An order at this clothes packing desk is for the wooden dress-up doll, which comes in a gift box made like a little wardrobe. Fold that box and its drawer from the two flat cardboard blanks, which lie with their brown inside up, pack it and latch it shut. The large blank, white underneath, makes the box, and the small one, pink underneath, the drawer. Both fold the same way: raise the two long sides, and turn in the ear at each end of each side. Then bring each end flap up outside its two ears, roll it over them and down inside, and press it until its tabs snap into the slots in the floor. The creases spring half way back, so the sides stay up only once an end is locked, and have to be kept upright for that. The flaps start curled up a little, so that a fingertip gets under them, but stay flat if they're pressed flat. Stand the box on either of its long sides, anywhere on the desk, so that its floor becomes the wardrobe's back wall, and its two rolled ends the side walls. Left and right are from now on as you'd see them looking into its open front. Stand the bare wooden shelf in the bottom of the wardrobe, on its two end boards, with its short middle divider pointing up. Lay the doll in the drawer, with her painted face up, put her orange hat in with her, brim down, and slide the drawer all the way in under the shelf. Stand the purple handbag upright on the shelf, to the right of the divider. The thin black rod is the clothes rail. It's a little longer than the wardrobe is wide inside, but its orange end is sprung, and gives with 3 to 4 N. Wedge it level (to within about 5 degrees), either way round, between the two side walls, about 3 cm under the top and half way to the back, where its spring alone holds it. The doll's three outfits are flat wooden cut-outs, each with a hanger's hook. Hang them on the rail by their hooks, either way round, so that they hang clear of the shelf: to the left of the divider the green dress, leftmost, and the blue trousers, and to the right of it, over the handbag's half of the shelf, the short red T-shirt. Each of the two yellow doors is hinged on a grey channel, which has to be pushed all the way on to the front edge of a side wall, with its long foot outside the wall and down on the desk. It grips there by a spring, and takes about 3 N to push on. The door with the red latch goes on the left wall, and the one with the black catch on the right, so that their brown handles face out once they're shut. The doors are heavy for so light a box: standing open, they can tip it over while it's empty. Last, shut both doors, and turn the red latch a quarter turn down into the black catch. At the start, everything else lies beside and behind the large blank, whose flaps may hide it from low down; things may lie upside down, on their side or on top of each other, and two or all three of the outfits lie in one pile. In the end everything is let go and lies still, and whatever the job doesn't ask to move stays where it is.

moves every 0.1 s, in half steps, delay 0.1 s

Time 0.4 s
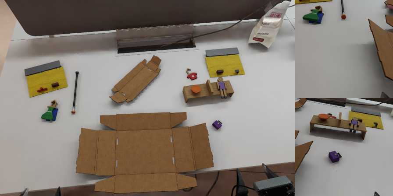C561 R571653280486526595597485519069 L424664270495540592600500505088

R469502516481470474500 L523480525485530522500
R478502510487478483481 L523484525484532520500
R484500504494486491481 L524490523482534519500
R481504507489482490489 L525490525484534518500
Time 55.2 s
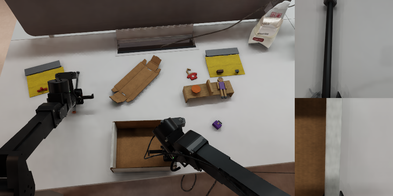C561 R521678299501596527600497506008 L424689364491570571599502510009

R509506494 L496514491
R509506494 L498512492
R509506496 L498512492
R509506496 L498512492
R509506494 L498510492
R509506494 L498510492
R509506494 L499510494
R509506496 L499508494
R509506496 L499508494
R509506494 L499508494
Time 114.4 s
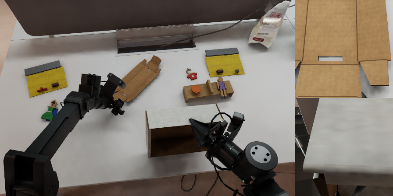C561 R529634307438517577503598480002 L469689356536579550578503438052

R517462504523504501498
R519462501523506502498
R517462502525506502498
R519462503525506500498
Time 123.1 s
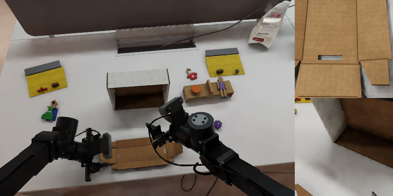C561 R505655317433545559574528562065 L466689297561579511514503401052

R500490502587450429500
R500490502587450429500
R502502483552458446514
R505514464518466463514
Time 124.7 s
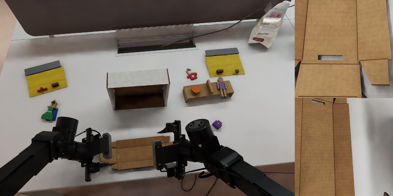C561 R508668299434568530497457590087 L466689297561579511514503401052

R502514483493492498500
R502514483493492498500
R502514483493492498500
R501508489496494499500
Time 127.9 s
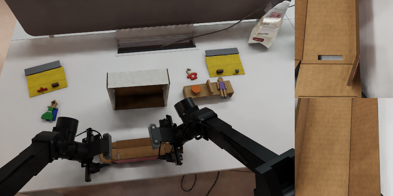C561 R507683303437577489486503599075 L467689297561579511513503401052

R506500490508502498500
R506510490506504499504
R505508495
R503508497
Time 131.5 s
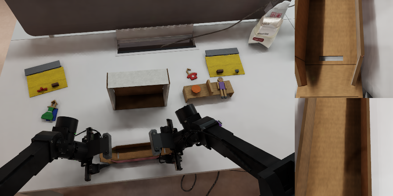C561 R507686301436576493487498599053 L466689297561579512513505401061

R504504501 L501500496
R502502501 L497482497497498503505
L493464498497500505505
R502504501 L509472502498500517500
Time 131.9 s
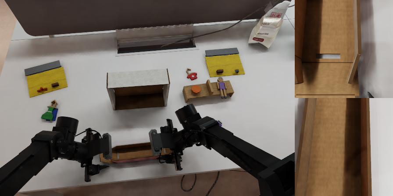C561 R507686301436576493487498599053 L465689296558581509514502401064

R502502501 L532480513502500526500
L532486513502498518500
L519484512
L506486509500496494468
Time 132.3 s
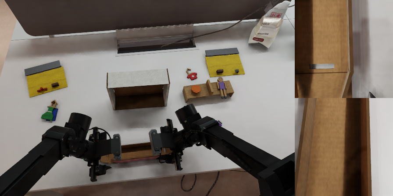C561 R507686301436576493487498599053 L468688295545589508510503401066

L506486509502498491468
R502504501 L507488504500498492481
R502504500 L507488502500498492483
R502502500 L509488502500498492483
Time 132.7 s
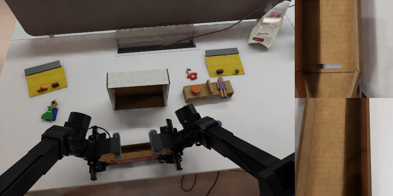C561 R507686301435576493485497599053 L468687297544589509512504401052

R502502501 L509490502500498492483
R502502501 L508490500499498494490
L506492500
R502504500 L511494501
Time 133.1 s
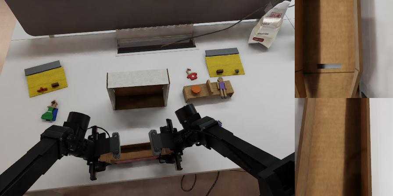C561 R507686301435576493486497599053 L468687297545589509512504401052

R502504500 L515494502
L519496503
R502502501 L524496504
R502502501 L506488500502500491490
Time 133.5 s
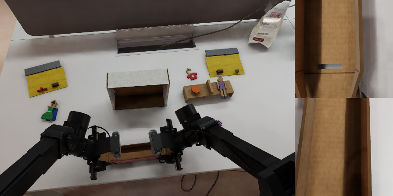C561 R507686301435576493486497599053 L468687297545589508513503401052

L487480499503502487490
R502504500 L464468497504504474490
R504504501 L445460493506504468490
R508508500500502494490 L444474491505504478490
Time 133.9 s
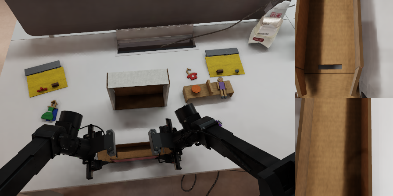C561 R505685301434574493486497599053 L467681297557581510514501401052

R518512500500504490490 L434510490506504484490
R527516501501504487490 L419540489508504482490
R534518506501504485490 L431566495508504492490
R542518510501504485490 L446588499506502509490
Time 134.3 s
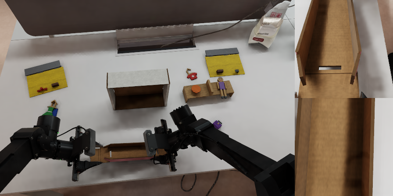C561 R501684300431572492485497599053 L463677295579560510514499401052

R548518513501506485490 L466574504506500523490
R545514514503506487490 L481552507504498526490
R543510514503506487490 L489526507502498526490
R538510511501506487490 L495506505504498524490
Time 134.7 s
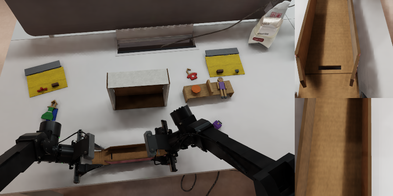C561 R502685300433573492485497599053 L464684295581558510513500401052

R533508510500506490490 L501490506503498520490
R531508509500506490490 L508480506503500514490
R529510507500506490490 L523480509504500509490
R522510505500506490490 L535484508504500507490
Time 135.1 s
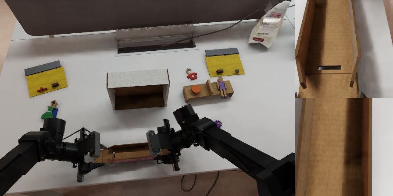C561 R505685300433574492484496599053 L466681296576564511514500401052

R516510504500504492490 L540498511504500507490
R509512502498504492490 L548506511
R500510498497504497490 L533488508506502499490
R493508496 L517468504507502494490
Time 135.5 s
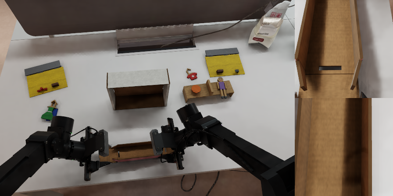C561 R508685302436576494485495599053 L470682297572569512516500401052

R490506494 L502466500515498501490
R490508494 L491474498518492508490
R491510496496504499490 L480488503522488515490
R495512497493506498490 L471498507524484521490
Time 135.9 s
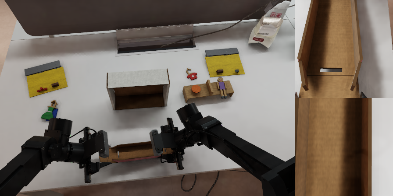C561 R507684301435576495483493598053 L470678295570569518521504402052

R499512496491508496490 L464504511527482526490
R501514498489510497490 L458506514528482528490
R506514499487512497490 L460508522523486527490
R505512497489510497490 L470508520485460506465
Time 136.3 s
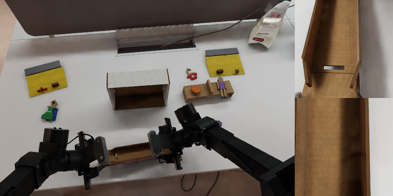C561 R506684301435576495481491598053 L468677294564571529528514405045

R505512497487512497490 L471510524456430490465
R507512496489510497490 L472510521435408479469
R507512496489508497490 L500500500500500500485
R496504493492502502490 L500500500500500500500
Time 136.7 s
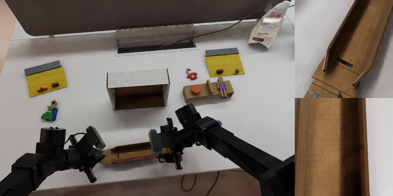C561 R508686302437578496487495599053 L464677296559574533558490419013

R493502489 L498498507
R494502491 L492502510497490503500
R494502491 L492502510506498507500
R494502491 L493502512508500506500
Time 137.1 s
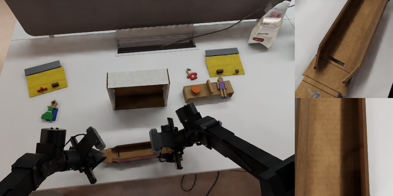C561 R508686302437578496488496599053 L465677295561573531558486420013

R493502489 L493502512508500506500
R493502489 L493502512508500508500
R494502491 L492504510508500506500
R494502491 L494504508505500505500
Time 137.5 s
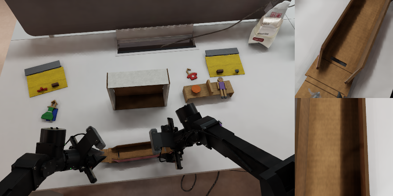C561 R508686302437578496488496599053 L465676295560574532559487420013

R493502489 L497502503
R493502489
R494502491
R494502491
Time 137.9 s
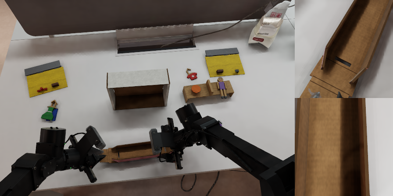C561 R508686302437578496488496599053 L464677296559574533559490420013

R493502489
R493502489497496497490 L504502501500514510513
R494502491498496492490 L507504502500526518513
R493502489499498488490 L508508500499534523521
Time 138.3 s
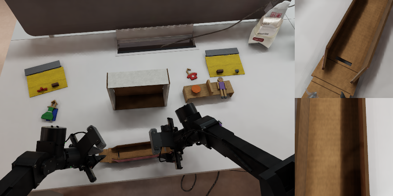C561 R508686302439579495488497599053 L464677297557576532555493417021

R493502489501496485490 L509512494498536525515
R493502489500496490490 L508510492498538525521
R493502489 L508510492500538525515
R493502489 L506510492500538525521
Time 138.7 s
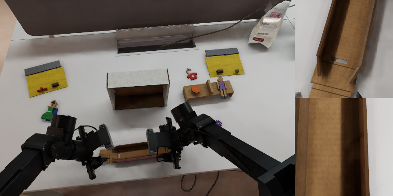C561 R508686302445583496489497599053 L466678298551584520536500407048

R493502489 L506510492498538525514
R492502492 L504506493498524515507
R492502492 L500504490496510507500
R493502489 L498502492
